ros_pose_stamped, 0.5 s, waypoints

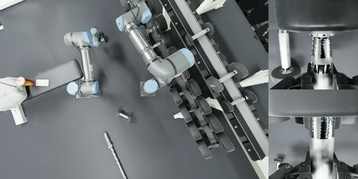R 558 -240 808, 17 -10 -98, -90 -42 -11, 33. L 724 265 196, 15 6 -99, -91 -37 -16, 29. Camera -127 -185 1708, 10 -1 -99, -3 -100 1
right_pose: {position: {x: 0.5577, y: -0.2399, z: 0.8081}, orientation: {x: -0.838, y: 0.537, z: -0.097, w: 0.002}}
right_gripper: {position: 0.0333}
left_pose: {position: {x: 0.7242, y: 0.2654, z: 0.1957}, orientation: {x: -0.827, y: 0.556, z: -0.043, w: 0.066}}
left_gripper: {position: 0.0294}

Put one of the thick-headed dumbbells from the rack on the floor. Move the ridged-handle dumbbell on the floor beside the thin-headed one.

right_pose: {position: {x: 0.5446, y: -0.1139, z: 0.7558}, orientation: {x: -0.834, y: 0.540, z: -0.099, w: 0.055}}
right_gripper: {position: 0.0004}
left_pose: {position: {x: 0.7310, y: 0.2800, z: 0.0969}, orientation: {x: -0.827, y: 0.556, z: -0.048, w: 0.069}}
left_gripper: {position: 0.0000}
